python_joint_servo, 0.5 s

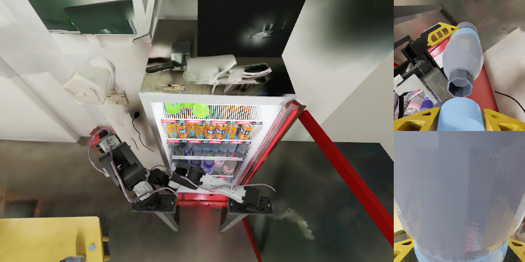R joints 72 176 101 62 -8 -2, 172 385 334, 16 96 -22, 99 -16 0, 54. L joints 42 87 50 -53 1 -98, 176 387 511, 0 -1 -100, 64 77 -1, 29. Camera -196 24 1419, 55 1 -84, 2 -100 0
right.servo_j([1.265, 3.069, 1.759, 1.087, -0.142, -0.033])
right.gripper.move(0.054)
left.servo_j([0.736, 1.522, 0.864, -0.924, 0.011, -1.716])
left.gripper.move(0.029)

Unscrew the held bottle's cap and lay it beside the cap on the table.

right.servo_j([1.265, 3.069, 1.760, 1.087, -0.141, -0.033])
right.gripper.move(0.013)
left.servo_j([0.779, 1.610, 0.932, -0.890, 0.006, -1.647])
left.gripper.move(0.000)
